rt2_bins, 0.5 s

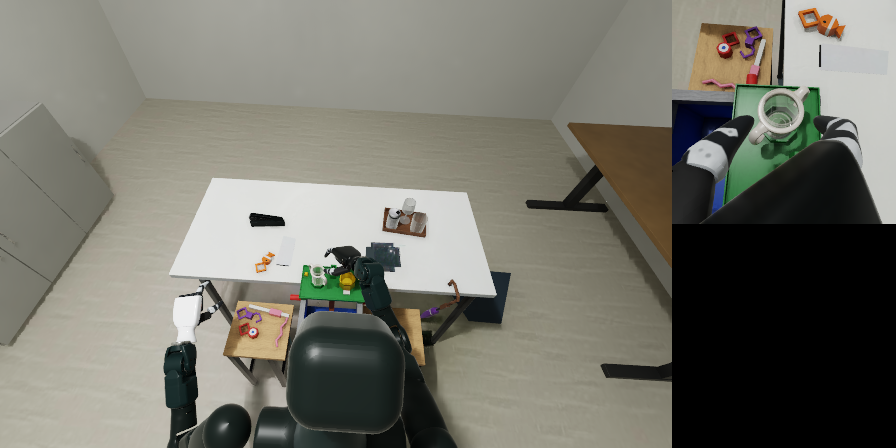R 533 71 182, 1 66 -76, 100 6 7, 48, tips 10 64 189, 26 128 188, 7 87 132, -14 98 127, -34 112 121. L 376 433 179, 84 -38 -38, 53 52 66, 70, tips 8 84 192, -3 154 195, 15 94 146, 37 102 140, 57 114 132. Camera -41 1 1134, 62 4 -78, 10 -99 2

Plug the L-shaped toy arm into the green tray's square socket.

0 129 123 128 128 128 127 114 128 128 128 128 128 128 128 128 128 128 128 128 128 128 128 129 127 127 129 129 127 74 128 128 128 128 128 128 128 128 128 128 128 128 128 128 128
